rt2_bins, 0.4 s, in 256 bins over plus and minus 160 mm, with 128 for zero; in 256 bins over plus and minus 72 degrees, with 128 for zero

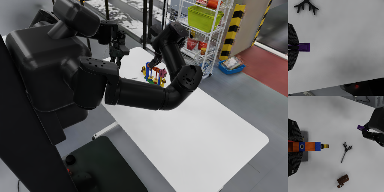R 460 32 250, -7 50 -86, 99 12 -1, 18. L 357 296 104, -26 0 -97, -95 21 25, 7. Camera -163 -689 924, 45 57 -69, 79 -61 1

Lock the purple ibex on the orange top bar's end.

0 128 128 128 128 128 128 255 150 113 164 109 173 169 255
